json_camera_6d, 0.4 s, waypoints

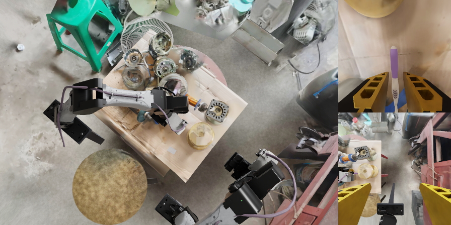R 258 181 995, 28 -16 95, 78 62 -12, 94. L -1 23 1310, 15 29 95, -70 71 -10, 26. Camera 1304, 0 -21 -98
{"right": {"position": [0.258, 0.181, 0.995], "rotation": [0.565, -0.768, -0.300, 0.776, 0.618, -0.121], "gripper": 0.094}, "left": {"position": [-0.001, 0.023, 1.310], "rotation": [0.702, 0.642, -0.307, -0.696, 0.711, -0.103], "gripper": 0.026}}

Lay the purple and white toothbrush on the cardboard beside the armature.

{"right": {"position": [0.258, 0.181, 0.995], "rotation": [0.564, -0.768, -0.301, 0.777, 0.618, -0.121], "gripper": 0.094}, "left": {"position": [0.000, 0.025, 1.316], "rotation": [0.705, 0.641, -0.304, -0.694, 0.712, -0.107], "gripper": 0.026}}
